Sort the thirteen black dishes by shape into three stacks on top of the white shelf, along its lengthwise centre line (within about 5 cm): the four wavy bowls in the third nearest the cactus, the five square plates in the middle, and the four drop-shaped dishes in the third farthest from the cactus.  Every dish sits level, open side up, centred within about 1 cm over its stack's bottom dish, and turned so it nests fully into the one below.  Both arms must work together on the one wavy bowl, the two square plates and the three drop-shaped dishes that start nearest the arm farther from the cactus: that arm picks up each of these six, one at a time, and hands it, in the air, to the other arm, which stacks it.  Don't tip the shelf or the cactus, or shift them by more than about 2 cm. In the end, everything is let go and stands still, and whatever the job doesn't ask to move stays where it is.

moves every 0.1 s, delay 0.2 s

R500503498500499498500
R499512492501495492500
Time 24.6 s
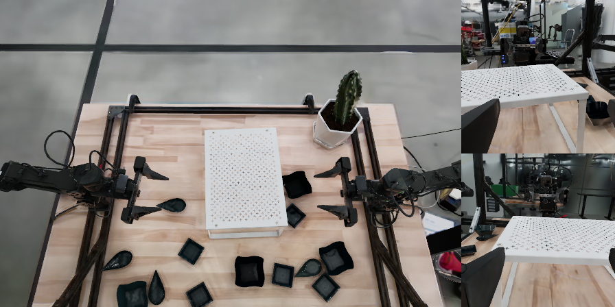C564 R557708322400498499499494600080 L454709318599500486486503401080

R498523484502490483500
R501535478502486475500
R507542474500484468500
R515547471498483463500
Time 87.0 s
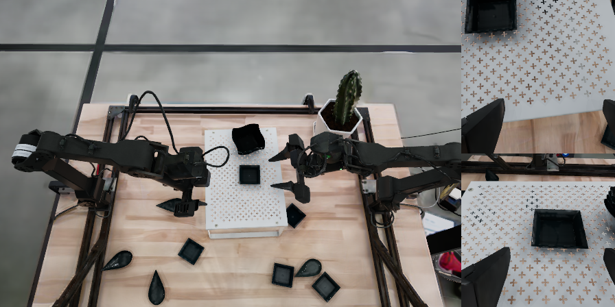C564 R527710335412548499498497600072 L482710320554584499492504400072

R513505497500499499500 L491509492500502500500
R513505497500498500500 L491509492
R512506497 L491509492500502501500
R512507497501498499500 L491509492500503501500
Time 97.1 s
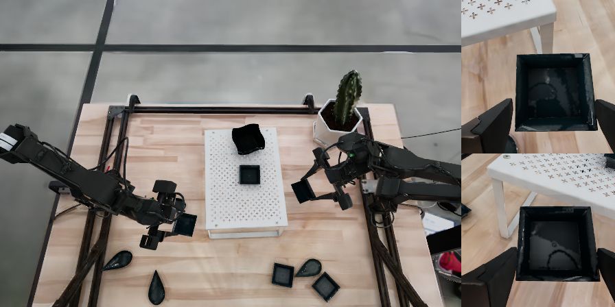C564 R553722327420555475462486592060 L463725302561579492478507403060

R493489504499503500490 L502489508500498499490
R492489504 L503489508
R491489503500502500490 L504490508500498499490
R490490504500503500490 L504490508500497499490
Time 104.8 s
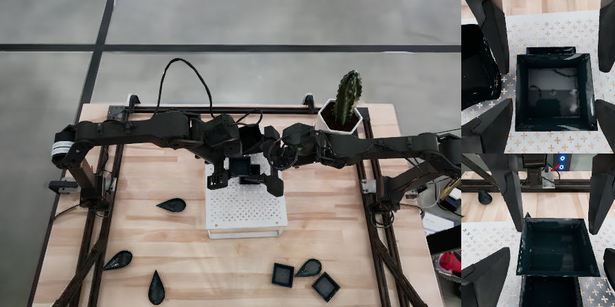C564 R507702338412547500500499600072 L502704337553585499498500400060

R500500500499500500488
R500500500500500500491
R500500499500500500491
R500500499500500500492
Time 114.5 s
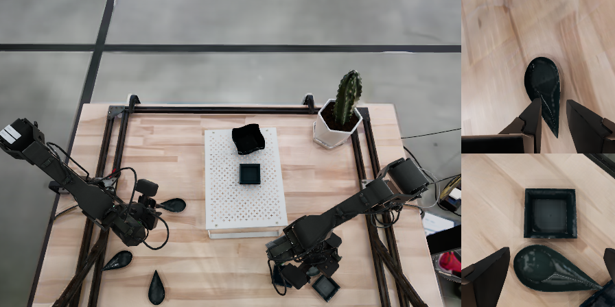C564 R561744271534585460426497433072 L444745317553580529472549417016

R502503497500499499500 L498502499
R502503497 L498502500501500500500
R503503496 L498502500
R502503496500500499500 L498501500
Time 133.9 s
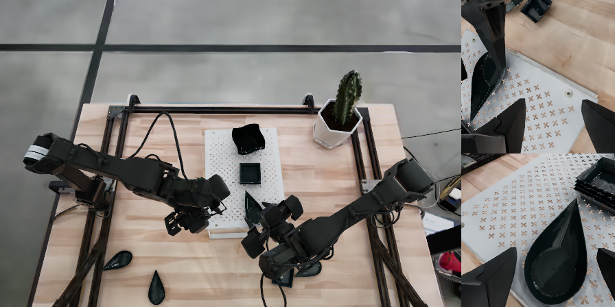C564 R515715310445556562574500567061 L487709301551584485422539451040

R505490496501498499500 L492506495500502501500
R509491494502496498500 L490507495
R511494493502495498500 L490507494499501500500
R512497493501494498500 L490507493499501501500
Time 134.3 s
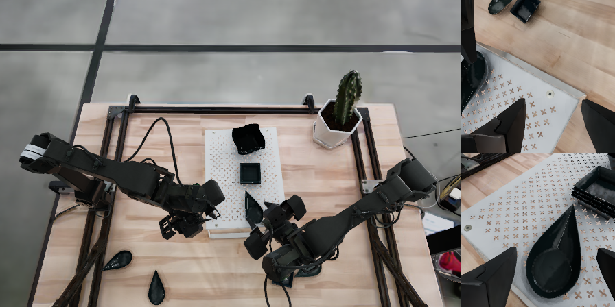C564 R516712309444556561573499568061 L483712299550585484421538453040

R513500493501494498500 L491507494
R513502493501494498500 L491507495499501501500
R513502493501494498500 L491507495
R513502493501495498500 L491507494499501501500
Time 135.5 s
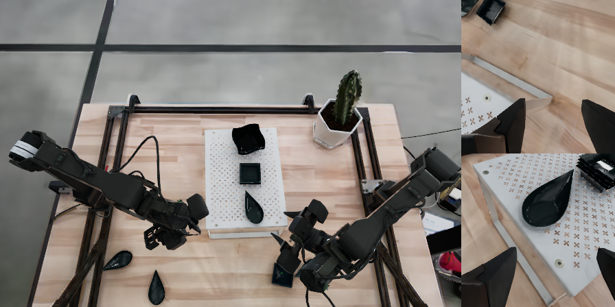C564 R531713300436559549555491583061 L472720292546586479417534456040

R511506494501493497500 L491507494499501501500
R511507493500493498500 L491507494499501501500
R511508493500493498500 L491507494499502501500
R511508494500492498500 L491508494
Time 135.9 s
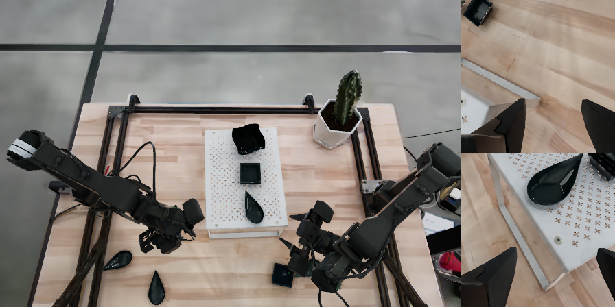C564 R536716298433561543546489588061 L468723290545586477416532457040

R511509494500492497500 L491508493499502501500
R510509493500492497500 L491508494
R510509494500492497500 L491507494499502502500
R509509494500491497500 L490507494
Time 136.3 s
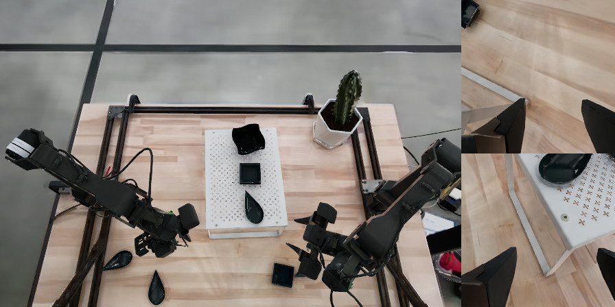C564 R540719295431563535536487593061 L464726288543587475414531459040

R510510494500491497500 L491508494499502501500
R509511494500490497500 L491508494499502501500
R509511494499490497500 L491507494498502502500
R508511494499490497500 L491507494498502502500
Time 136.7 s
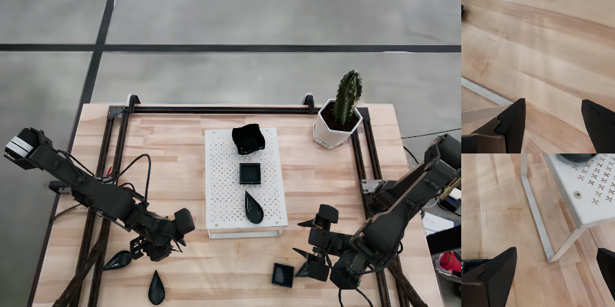C564 R544723293430566527524486596061 L461729285541587473413529460040

R509511494500489497500 L491507493498503502500
R509511494500489497500 L490508494499503502500
R508512494500489496500 L491508494498503502500
R508512494500488496500 L491508494498504502500
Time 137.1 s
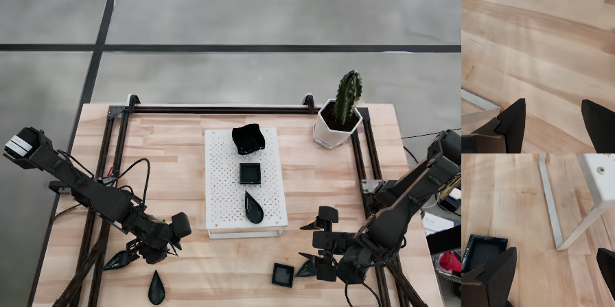C564 R547727291430570516509486599061 L457732283538588470411526463040

R508511494499488497500 L491507494498504503500
R508511494499488497500 L491507494497506504500
R508511494499488496500 L491508493496508505500
R508511494500487496500 L491508493496509506500
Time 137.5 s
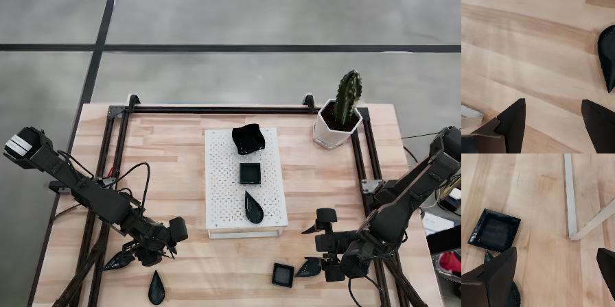C564 R550732289432573504493487599061 L453735281533588466408521466040

R508511494500486496500 L491508494496509506500
R508511494499486497500 L492508495495509506500
R508511494499487497500 L493507495496507505500
R508510494499487497500 L493506495497505504500
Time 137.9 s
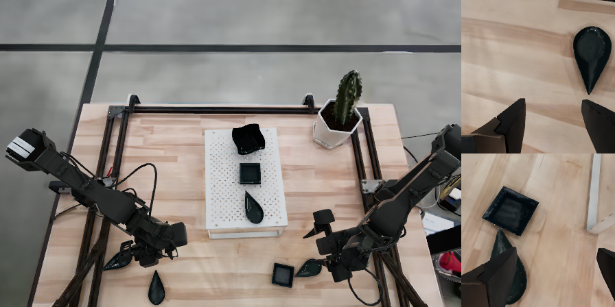C564 R554736286437577492474489596061 L449738278521588457403512477040

R507509495500489497500 L494505496498504503500
R507508496500489497500 L494505496499503503500
R506507496500490497500 L495505497499503502500
R505506496499492497500 L495505497
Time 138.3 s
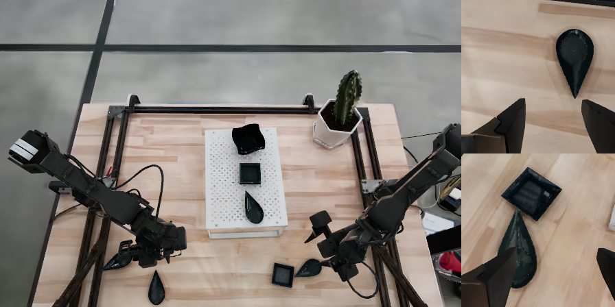C564 R557740284443580481458491591061 L447741277513587452402506483040

R505506496499492498500 L495504498499502501500
R504506497500492498500 L496503497
R504505498500493498500 L497503498499501501500
R504504497500494498500 L497503498499501502500
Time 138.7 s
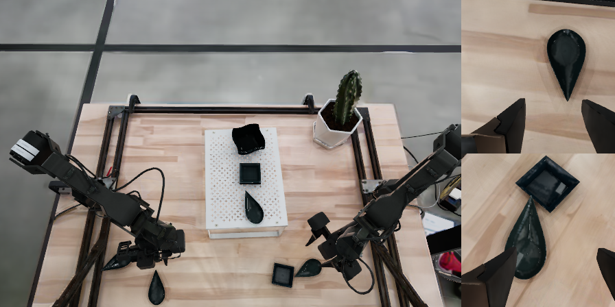C564 R559743283448582474448494585061 L445742276510586451401504486040

R504504497500494498500 L497503498
R503504498500495499500 L497502497499501501500
R503504498499495499500 L497503498
R503504498499495499500 L497503498500501501500
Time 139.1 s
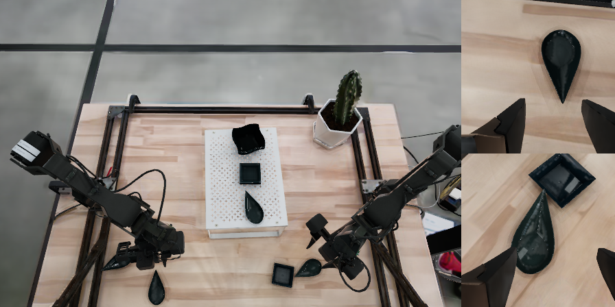C564 R560745282453583470440496580061 L444743275508586449401502487040

R503504498500495498500 L496503498
R503503498500496499500 L498501499
R502502498500497499500 L498502499499501501500
R503503498500496499500 L498502499
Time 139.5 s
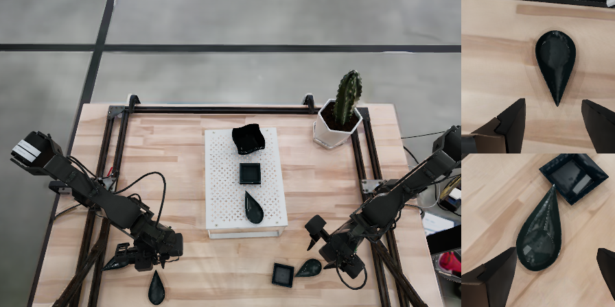C564 R561746281456583466435497576061 L442744274507586449401501489040

R503503498500495499500 L497503498
R503504498500494498500 L497502498500501500500
R503504498500495498500 L497502498
R504503497499495499500 L497503498500501501500
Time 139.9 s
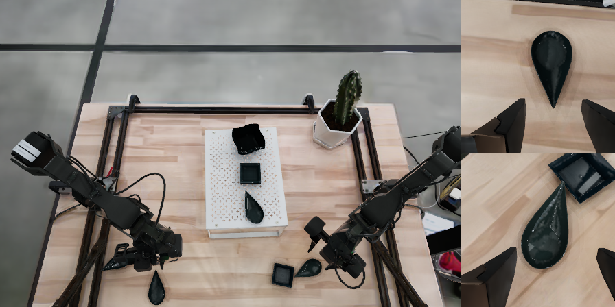C564 R563747280460584464431498572061 L441745273506585448401501490040

R502502499500497499500 L498502499
hold
hold
hold
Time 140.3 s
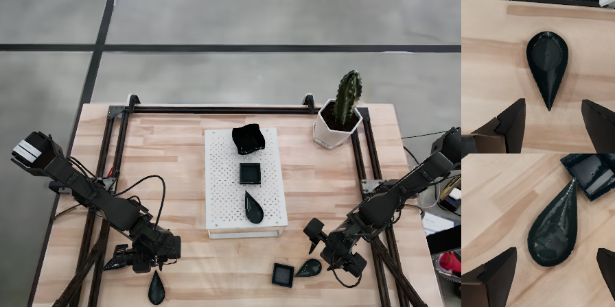C564 R564748279463585461427500568061 L440746273505585448400500491040

hold
R499504497 L501504498
R497507495 L501508495
R496510495499499500500 L501510493499499501500
R495510495 L501510493
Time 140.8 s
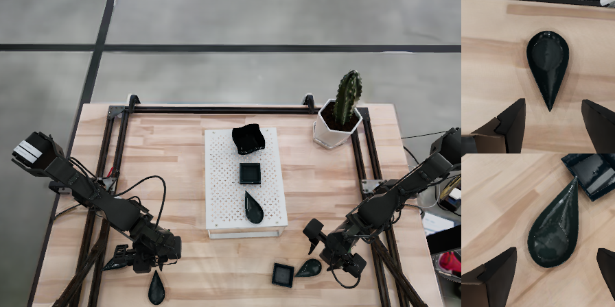C564 R563749279464585461427500568061 L441747272505585448400500491040

R495511495 L501511494
R496510494 L501510494
R496510495 L501510494
R496509496 L501510494
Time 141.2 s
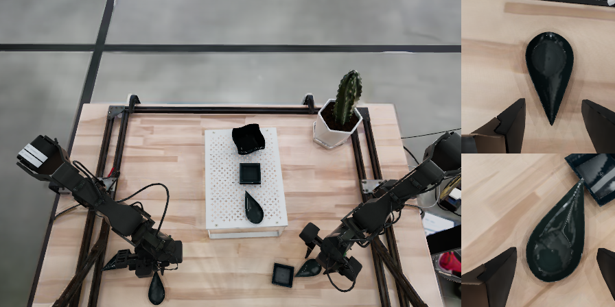C564 R561753277464584460426500567061 L441751270505585447401499490040

R496508497 L500509495
R497507497 L500507496
R498504498500500501480 L500504498500500500477
R499501500500500500480 L500501499500500500477
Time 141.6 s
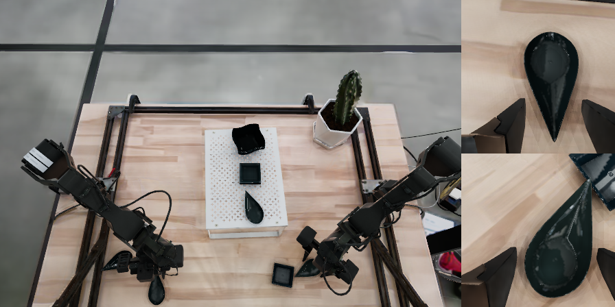C564 R560757275464584460426500567061 L441755267505585447401499490040

R500500501500501500488 L500500500500500500486
R500500500500501500492 L500501500500500500493
R500501500500500500492 L500500500500500500493
R500501501500500500492 L500500500500500500493
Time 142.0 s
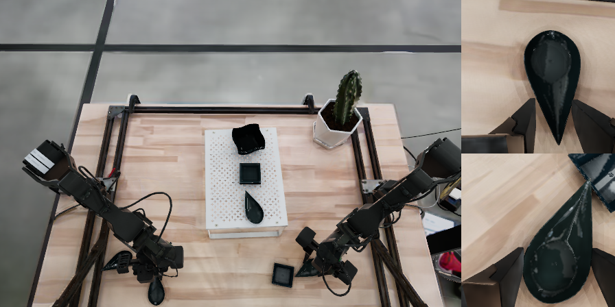C564 R560757275464584460426500568050 L441755267505585447401499490024

R501496501 L500495502
R502491501 L500489503
R502489502 L500487503500499500490
R501488501 L500486502
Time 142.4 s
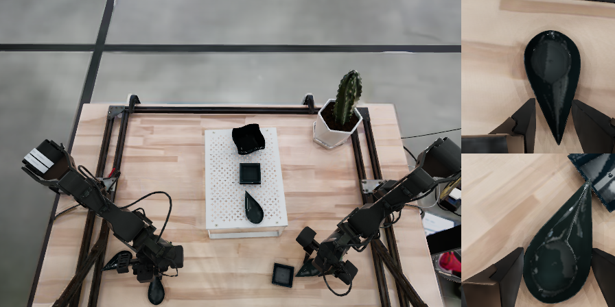C564 R560757275464584460426500568050 L441754268505585448401499489024

R501489502502501500490 L502486504500497500504
R499488502504503500490 L504487505500495500500
R497488503504505500490 L506488505500495499490
R496488503503507500490 L507489506500496499490
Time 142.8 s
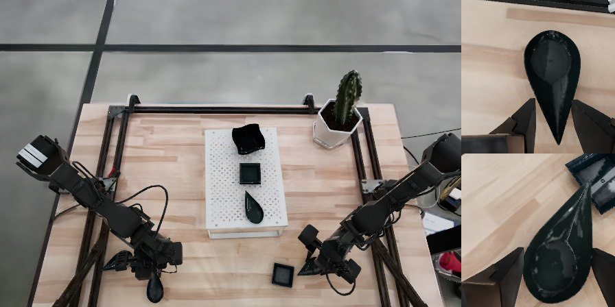C564 R560752276463585462427499568050 L442749269506585448401499487024

R496488503502507500490 L507489506500496500504
R495488502502507500490 L507490506499496500500
R494489502502508500490 L508490506499497500500
R494489503502508501490 L508490507500497500500
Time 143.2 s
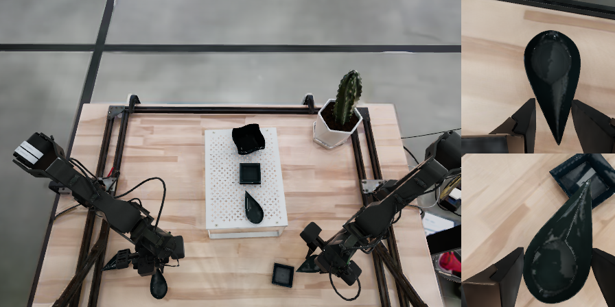C564 R559748277461587469433496574050 L444745271509585448402499481024

R494490503502508501490 L508490506500497500500
R494490503501508501490 L508490506500497500490
R494489503501508501490 L509490506500497500504
R494490503501508500490 L508490506500497500500
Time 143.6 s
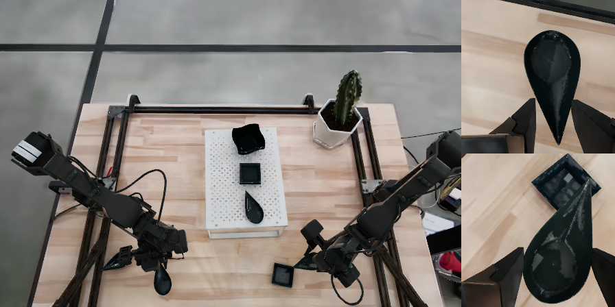C564 R557744278457587477441493581050 L447741273512585448403499476024

R493489502501509500490 L508490506
R493490502501509501490 L508491507499498500500
R496494502501505501490 L505494504
R499498501 L502498501
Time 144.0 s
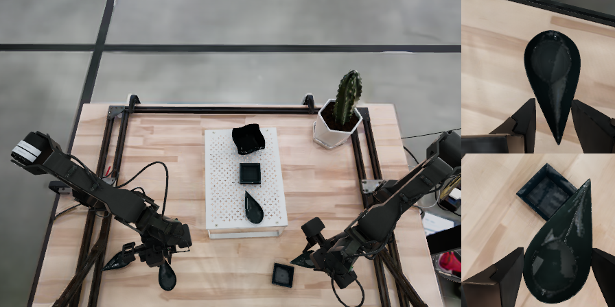C564 R554740280454587484451491587050 L451737276513585449404499473024

hold
hold
hold
hold
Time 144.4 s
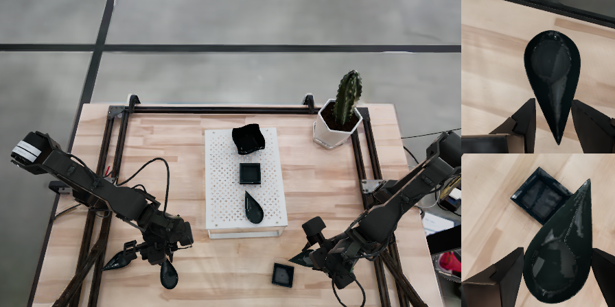C564 R554739280453587486454490588050 L452736277514585448404499472024

L500500500500500500490
R496496501500502500490 L502497502500500499504
R493491501500505500490 L505495504
R491489502500506501490 L506494505
R491490503500506501490 L505495505500499500500
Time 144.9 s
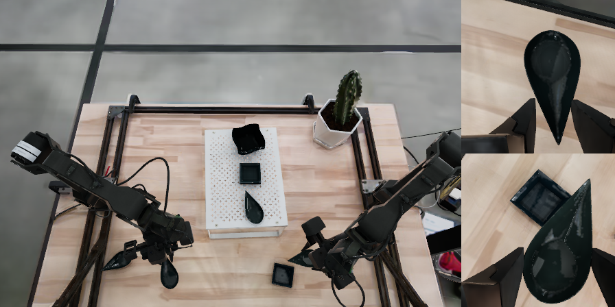C564 R553737280453587486455490589050 L452736277514584448404499472024

R491489503500506500490 L505495505
R491489503500506500490 L505495504
R491489503500506500490 L506494504
R491491504500506500490 L505494504500499500500
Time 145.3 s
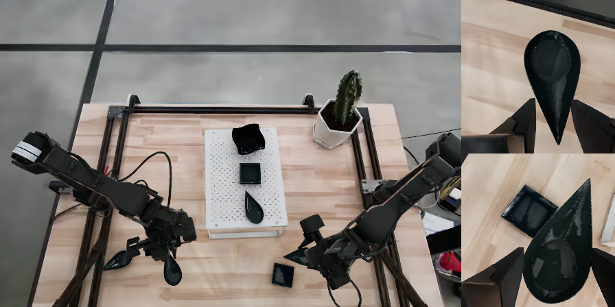C564 R549733281451587490463490592050 L455733279515584449404499471024

R491490504501506501490 L505494505
R491490504501506501490 L505495505
R491490504500506501490 L506494505500499500500
R491490504500506500490 L506495504
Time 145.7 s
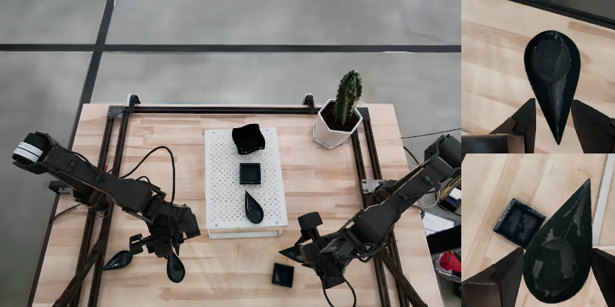C564 R545729282450586494470489595050 L457731281516584449405499469024

R491490504500506500490 L505495505
R491490505500506500490 L505494505500499500500
R491491505500506501490 L505494504
R491491506500507501490 L505495504500499500500
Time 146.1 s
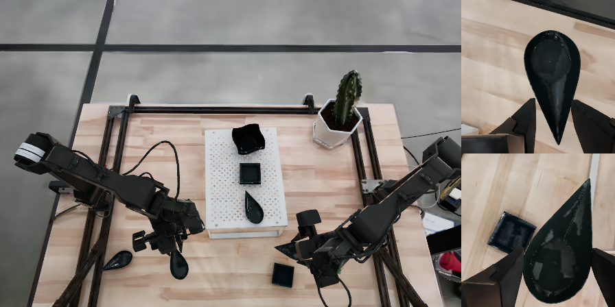C564 R542725284449586499478489597050 L459729283516584449405499469024

R491491506500507501490 L506495505
R491490506500507500490 L506494505500499500500
R491491506500507500490 L505494504500498500500
R491492507500507500490 L505495504
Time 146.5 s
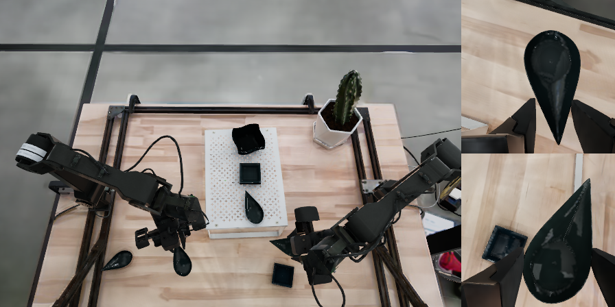C564 R538721286448585503487489599050 L462727284517584449406499467024

R491492508500507501490 L506495505
R491491508500507501490 L506495505500499500500
R491492507500507501490 L505494504
R491492508500507501490 L505494504500498500500
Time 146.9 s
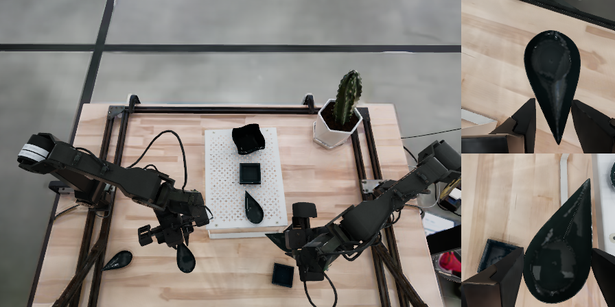C564 R534717289448585508497489599050 L464725286518584449406499465024

R491493509500508501490 L505494504
R491493509500508501490 L505495505500498500500
R491494509500508501490 L505495505
R491494509499508501490 L506495504500499500500
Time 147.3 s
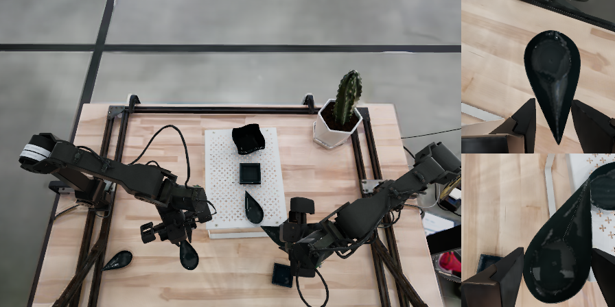C564 R531714292448584513507489599050 L466722288519584450407499463024

R491495510499509500490 L506495505500498500500
R491495510500509501490 L505495505
R491495511500509501490 L505494505500498500500
R490495510499509501490 L506494504
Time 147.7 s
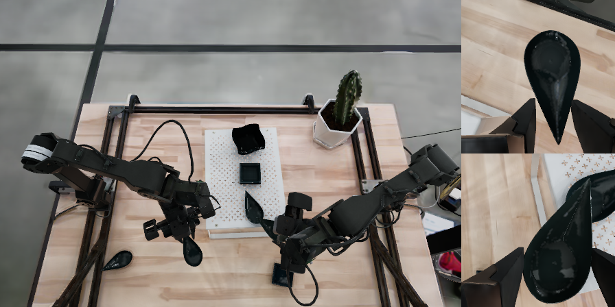C564 R527712296449584519519490598050 L469720290520584450408499461024

R490496510499509501490 L505495504500498500500
R491497511499510501490 L506495505
R491498511499511501490 L506495505500498500500
R490498511499511501490 L506495505500498500500
